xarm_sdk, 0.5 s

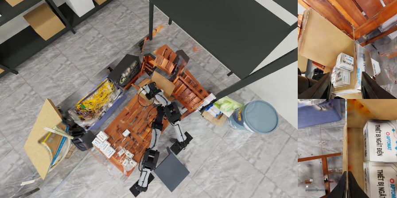R 530 -321 -58, 40 17 -90, 2 -98 -18, 3. L 333 -341 58, 35 -80 -48, -71 10 -70, 42. Camera 252 -73 1255, 18 -17 -97, -68 -73 0
right.set_servo_cartesian([530.3, -321.2, -57.9, -168.9, -23.2, -3.0])
right.set_gripper_position(24)
left.set_servo_cartesian([333.3, -341.3, 57.5, -124.4, -32.1, -136.1])
left.set_gripper_position(367)

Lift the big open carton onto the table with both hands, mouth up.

right.set_servo_cartesian([537.3, -323.0, -28.8, -172.4, -26.5, -0.7])
right.set_gripper_position(0)
left.set_servo_cartesian([336.6, -338.2, 50.6, -125.9, -32.4, -133.6])
left.set_gripper_position(365)
